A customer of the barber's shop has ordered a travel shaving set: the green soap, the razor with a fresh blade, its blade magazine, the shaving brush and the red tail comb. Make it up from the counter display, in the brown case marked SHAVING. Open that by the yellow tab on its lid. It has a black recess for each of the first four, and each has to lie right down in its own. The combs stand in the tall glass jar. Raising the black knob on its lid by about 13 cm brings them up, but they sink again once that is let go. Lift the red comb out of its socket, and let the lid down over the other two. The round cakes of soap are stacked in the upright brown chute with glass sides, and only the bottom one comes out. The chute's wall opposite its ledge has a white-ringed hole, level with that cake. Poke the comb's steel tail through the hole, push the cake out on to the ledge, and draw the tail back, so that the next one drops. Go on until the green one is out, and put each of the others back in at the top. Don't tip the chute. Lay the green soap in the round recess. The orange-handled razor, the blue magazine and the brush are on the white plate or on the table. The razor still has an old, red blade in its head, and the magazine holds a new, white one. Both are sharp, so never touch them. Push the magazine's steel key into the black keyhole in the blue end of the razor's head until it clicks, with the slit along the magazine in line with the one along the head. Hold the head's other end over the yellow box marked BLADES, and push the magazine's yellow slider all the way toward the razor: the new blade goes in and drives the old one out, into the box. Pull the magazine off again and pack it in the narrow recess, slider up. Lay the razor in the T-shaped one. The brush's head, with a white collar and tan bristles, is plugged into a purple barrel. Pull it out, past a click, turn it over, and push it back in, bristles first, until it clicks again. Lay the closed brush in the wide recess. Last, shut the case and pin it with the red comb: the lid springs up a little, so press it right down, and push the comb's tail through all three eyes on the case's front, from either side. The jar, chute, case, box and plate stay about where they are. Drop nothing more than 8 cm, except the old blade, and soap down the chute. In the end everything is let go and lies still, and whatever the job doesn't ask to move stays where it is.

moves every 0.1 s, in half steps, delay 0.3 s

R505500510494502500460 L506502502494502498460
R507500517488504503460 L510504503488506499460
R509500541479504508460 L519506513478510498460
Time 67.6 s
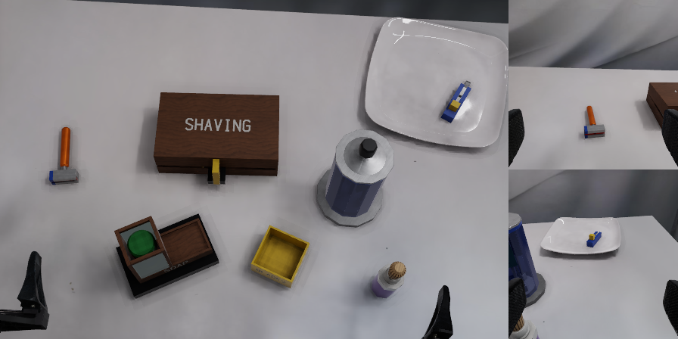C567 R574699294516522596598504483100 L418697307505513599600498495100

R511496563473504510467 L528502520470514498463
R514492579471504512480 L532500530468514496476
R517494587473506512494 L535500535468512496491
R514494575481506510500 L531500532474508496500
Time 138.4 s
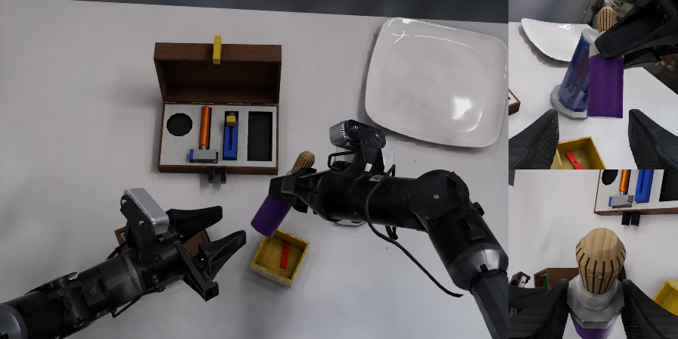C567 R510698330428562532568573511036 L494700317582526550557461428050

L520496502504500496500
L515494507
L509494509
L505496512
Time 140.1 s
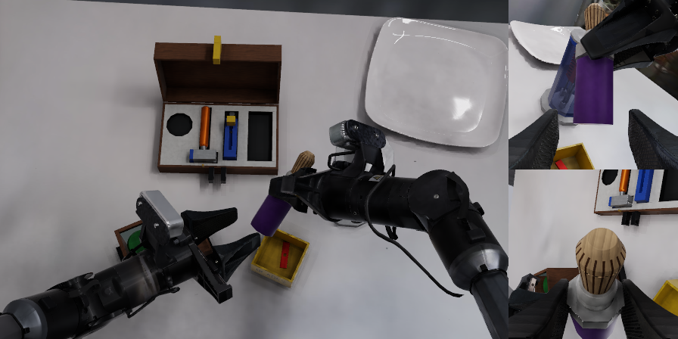C567 R510698330428562532568573511036 L499701318584523549554461425050

L519500511
L515502511
L515502509
L513502507
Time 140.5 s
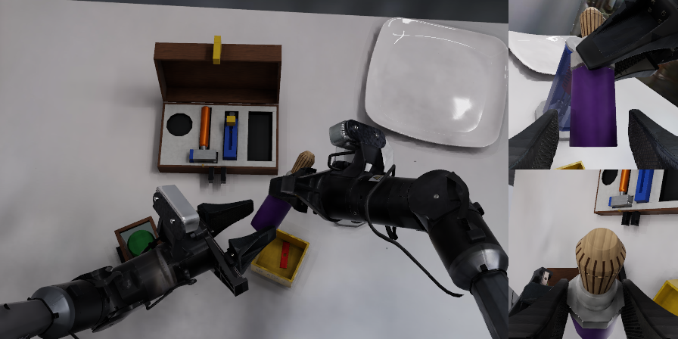C567 R510698330428562532568573511036 L504702321585518549552462424050

L512502505
L510502505
L506502502
hold
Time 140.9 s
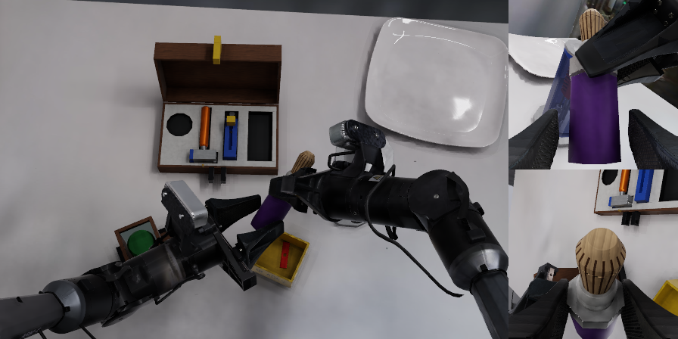C567 R510698330428562532568573511036 L507702322585517549552462423050

hold
hold
L500502500500500500460
L500502500500500500460
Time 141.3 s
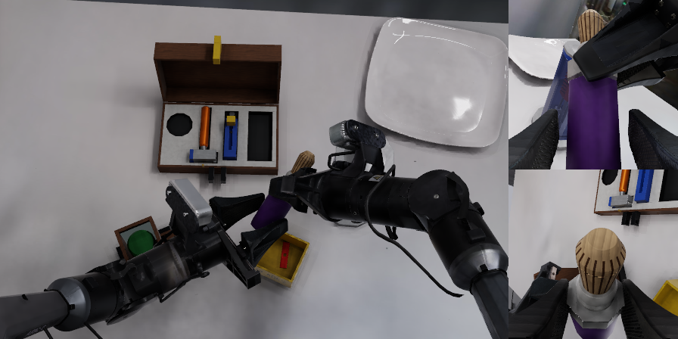C567 R510698330428562532568573511036 L508702323585517550552462423050

L500502500500500500463
L500500498500500500467
L500500498500500500467
L500500500500500500467
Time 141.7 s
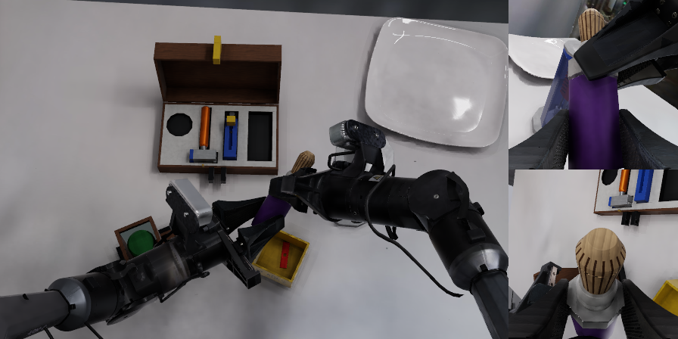C567 R510698330429562532568573511036 L508702323585517550552462423034

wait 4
L498500500496502504490
L498500500495504508490
L496502500495502508490
L498502498496502506490
L496502496
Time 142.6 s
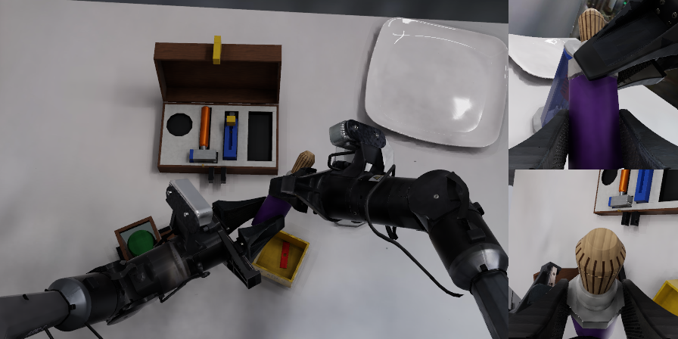C567 R510698330429562533568572511036 L508702323585518549552462424034

L494504494
L493506492
L491508493
L489510491
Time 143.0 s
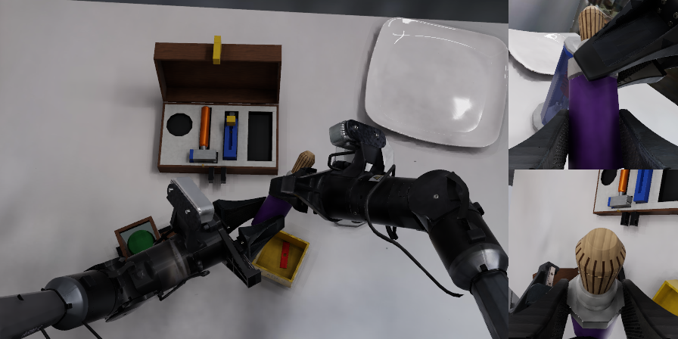C567 R510698330429562533568572511036 L508702323585520549553462424034

L489512487
L489514485
L487516485
L487518483
R502500504 L487520483
R502500504 L485522481
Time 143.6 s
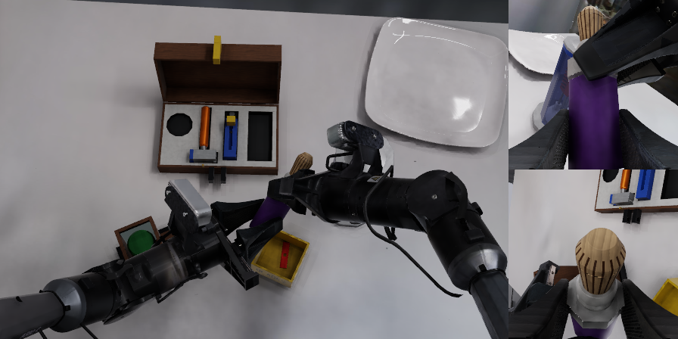C567 R510698329428562531568573512036 L507703322585519549552462424034

R502500504 L485520481
L487518485
L489510487
L489504489
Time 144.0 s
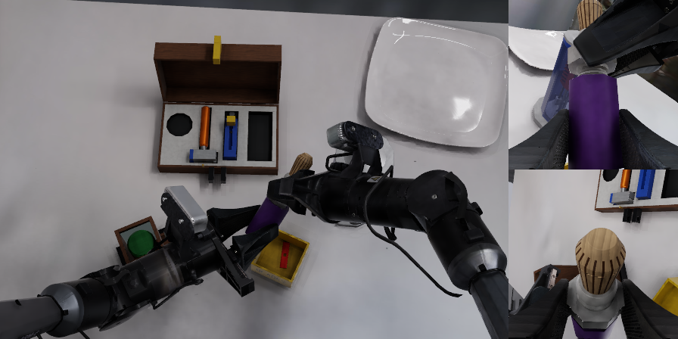C567 R510698329428562531568573512036 L506705320585521548552462424034

L489504489
L491502493
L494500496
L496498498
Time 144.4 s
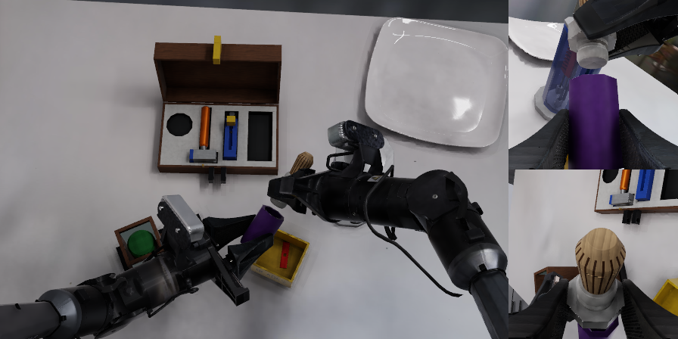C567 R510698329428562532568573511036 L504707318585522548553463424034

L498498498
L496498498
L496500498
hold
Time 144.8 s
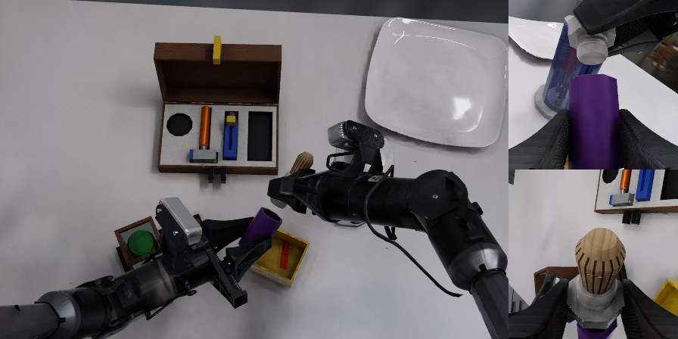C567 R510698329428562532568573511036 L504707317585522548553463424034

hold
hold
hold
R504500498506498496490 L497496492494498500490
R506500498511498491490 L497494484486494499490
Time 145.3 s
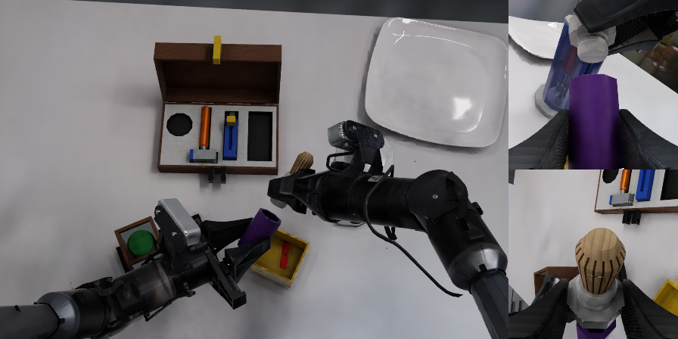C567 R510698329428562532568573512036 L503708317585522548553462424034

R517500493519498481490 L490490479474486498490
R525502484524496472490 L484494479464480499490
R532508477527494464490 L481492485458476499490
R534510475527492462490 L481492491456474497490
R534512477529492462490 L488488495454476496490
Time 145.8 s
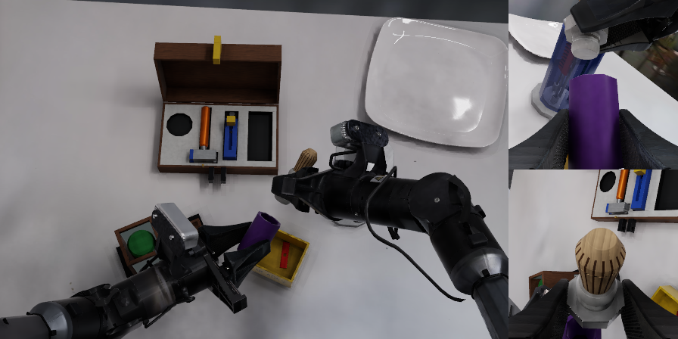C567 R512697330432563537571568516036 L503705315583523550555457428034

R532512477529494462490 L494480498453478492490
R527512480531494463490 L498476496453480492490
R521512482534492467490 L500474494451484492490
R511512485536492471490 L499472492449488494490
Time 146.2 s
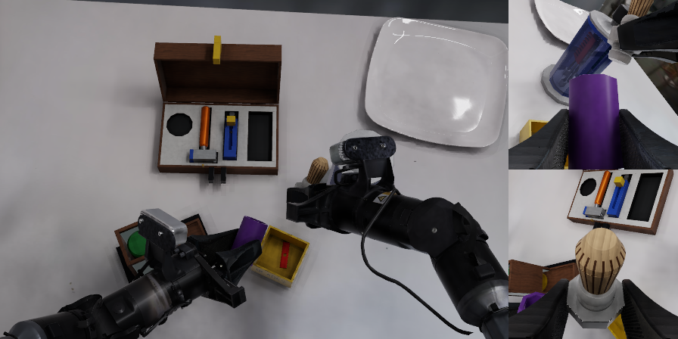C567 R517698327443569545582549529036 L499703313576534555563442449034

R503510488540490473490 L497470490449490494490
R495510490542488475490 L493466490449490494490
R491510491544488477490 L491464489449488494490
R489510493544486479490 L489464487450488496490
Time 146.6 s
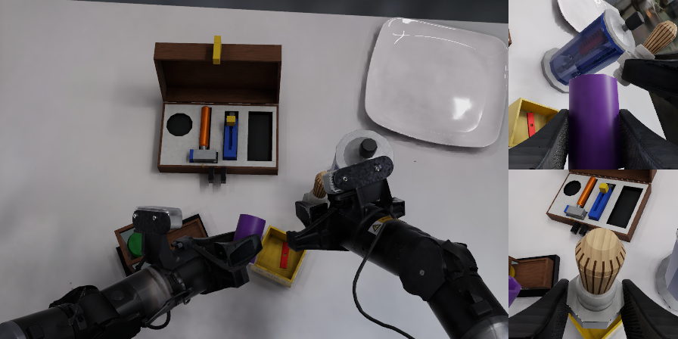C567 R520699325453569556587528540036 L499699312573545552564428472034

R487510493547486480490 L485466489450488496490
R488508495547486482490 L481466491452490498490
R488506497547486480490 L483466489452490498490
R488506501547484480490 L491464487450490496490
